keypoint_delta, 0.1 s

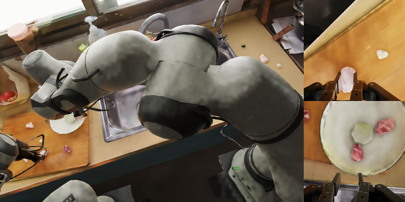R -403 728 331, -3 100 -5, -34 4 94, 36. L -593 772 143, 1 100 0, -90 1 43, 24. Camera 807, -11 89 44, 99 12 0

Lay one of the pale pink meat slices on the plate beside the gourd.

R572501500499499491497499513 L511469521515500490468501507
